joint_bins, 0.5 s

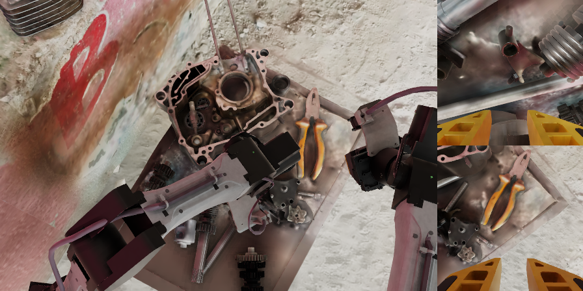R joints -12 79 70 -60 -17 -36, 310 -246 198, 41 23 -88, 46 -89 -1, 19. L joints -49 116 83 -62 -16 96, 272 -7 56, 17 24 -96, -58 81 10, 27. Camera 43 -28 1083, 28 3 -96, 11 -99 0

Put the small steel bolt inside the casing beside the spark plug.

128 128 128 128 128 128 48 124 133 129 123 118 146 60
